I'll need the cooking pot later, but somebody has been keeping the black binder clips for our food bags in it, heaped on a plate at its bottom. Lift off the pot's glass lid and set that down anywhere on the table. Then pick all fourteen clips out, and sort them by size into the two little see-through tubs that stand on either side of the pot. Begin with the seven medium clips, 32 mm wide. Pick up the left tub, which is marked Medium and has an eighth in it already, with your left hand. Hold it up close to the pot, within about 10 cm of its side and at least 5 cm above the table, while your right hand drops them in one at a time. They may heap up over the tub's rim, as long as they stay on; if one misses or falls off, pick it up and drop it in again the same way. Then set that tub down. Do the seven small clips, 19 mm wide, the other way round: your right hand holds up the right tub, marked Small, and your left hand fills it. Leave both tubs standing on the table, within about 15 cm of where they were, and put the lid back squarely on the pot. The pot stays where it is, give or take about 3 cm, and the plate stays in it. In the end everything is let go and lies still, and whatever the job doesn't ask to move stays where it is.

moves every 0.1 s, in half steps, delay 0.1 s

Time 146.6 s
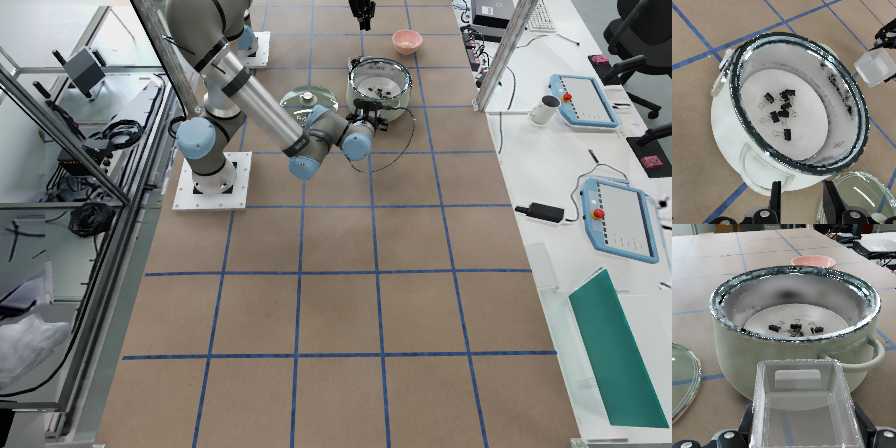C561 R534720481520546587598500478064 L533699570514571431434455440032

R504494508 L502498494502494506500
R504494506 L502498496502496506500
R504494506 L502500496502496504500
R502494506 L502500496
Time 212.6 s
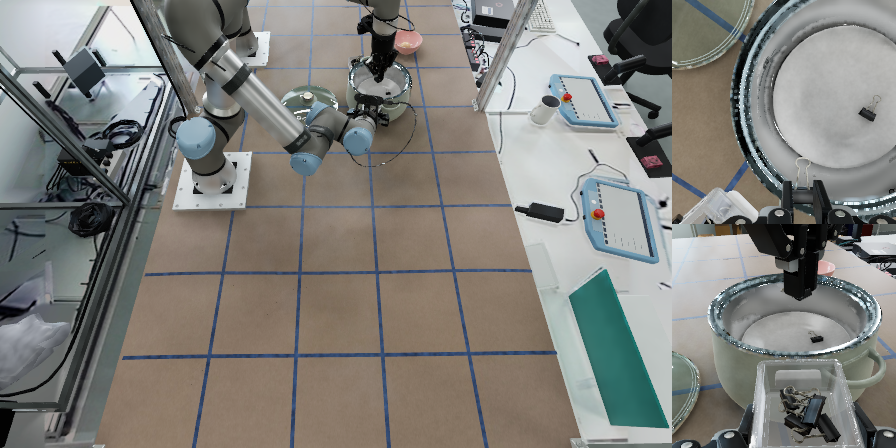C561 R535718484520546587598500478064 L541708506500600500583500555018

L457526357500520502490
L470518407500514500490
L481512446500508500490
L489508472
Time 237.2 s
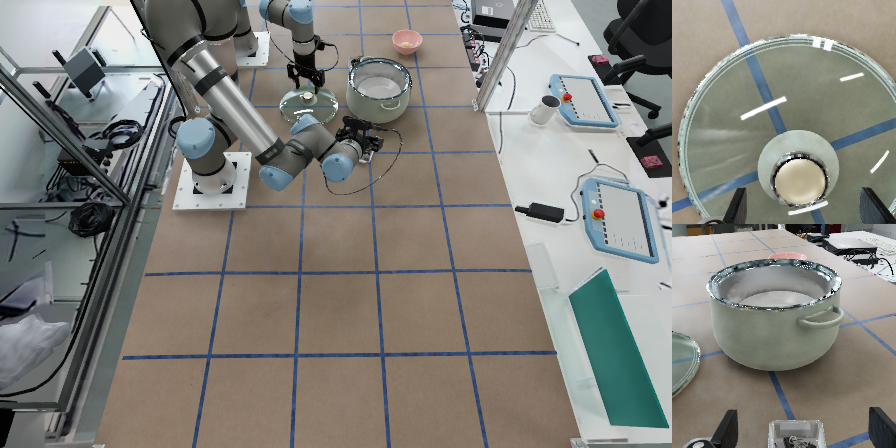C561 R529718459530545584594500467088 L476738529500600500592500462078

L498532502
L500518500
L500510500
L500506500
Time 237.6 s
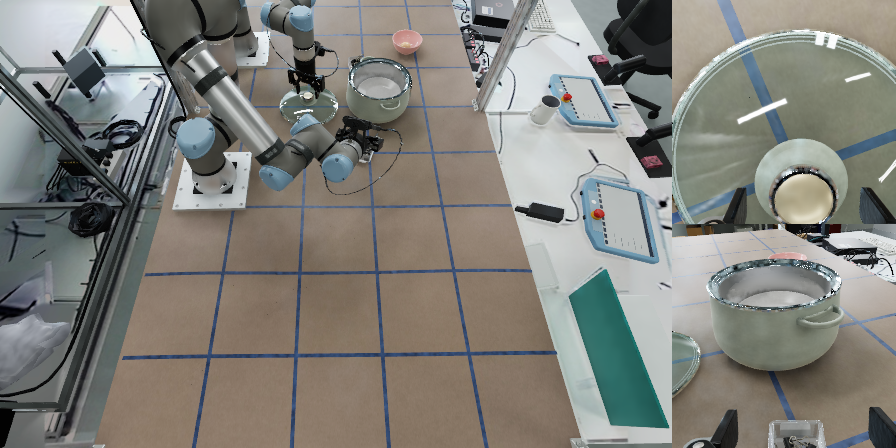C561 R529718459530545584594500467088 L476742530500600500592500462078

hold
hold
hold
hold
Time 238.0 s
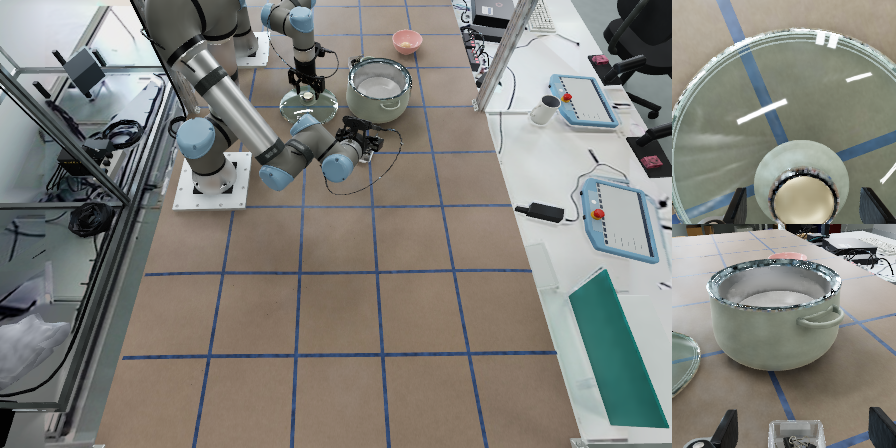C561 R529718459530545584594500467088 L476743530500600500592500462078

hold
L500498500500500500460
L500498500500500500460
L500498500500500500460
hold
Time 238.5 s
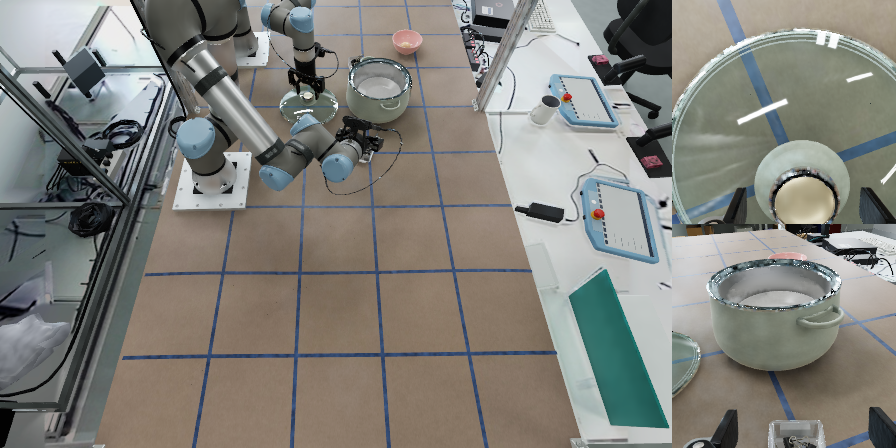C561 R529718459530545584594500467088 L476743530499600500592501462070

L500498500500500498460
L500498500500500498460
L500498500500500498460
L500498500500500498460
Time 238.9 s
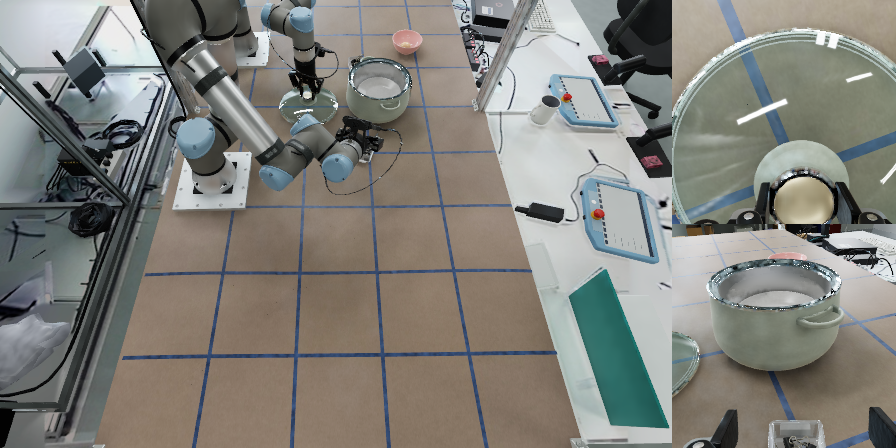C561 R529718459530545584594500467088 L476743530500600500592500462047

hold
hold
hold
hold
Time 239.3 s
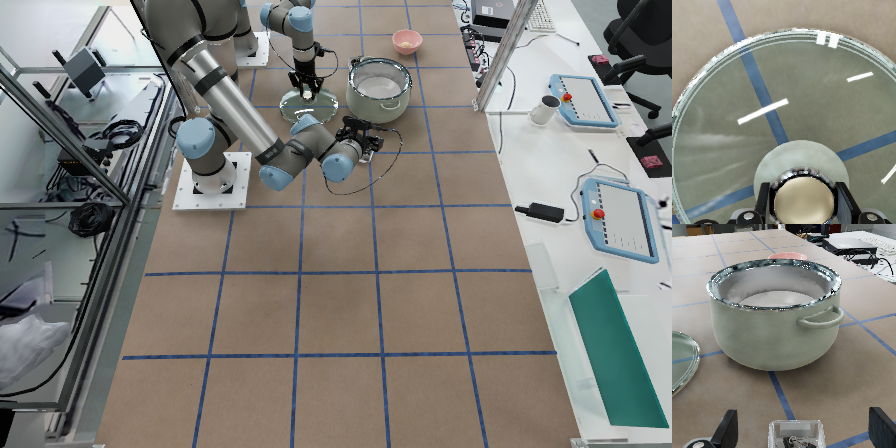C561 R529718459530545584594500467088 L476743530501600500592500462047

L500480500
L500460500
L500422500
L502390498
L502366500
L502350500
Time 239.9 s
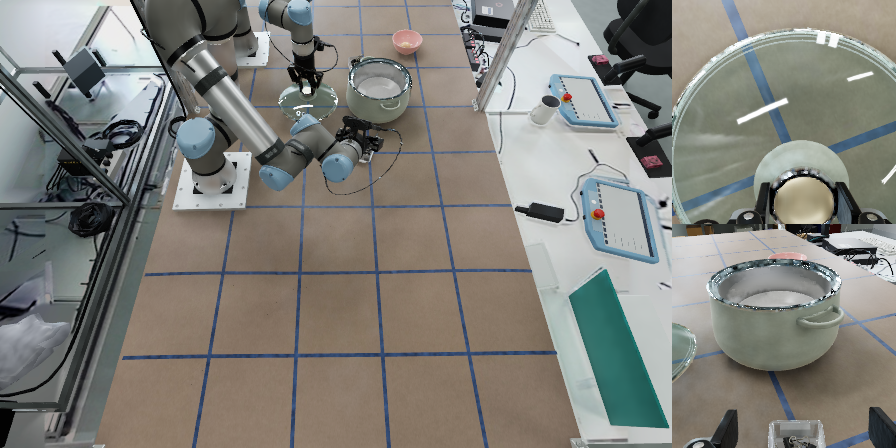C561 R529718459530545584594500467088 L476735530500600500592500462047

L502342500
L500338500
L530342499
L560350501
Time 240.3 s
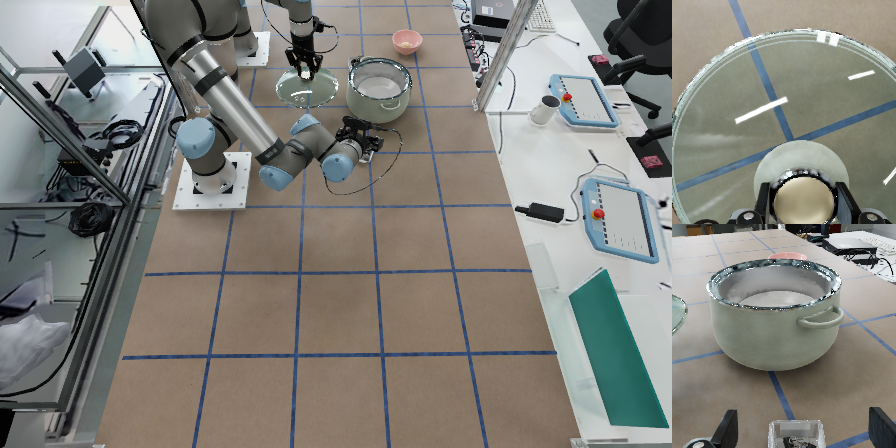C561 R529718459530545584594500467088 L476717530500600500592500462047

L558388501
L548424501
L528456501
L516480502
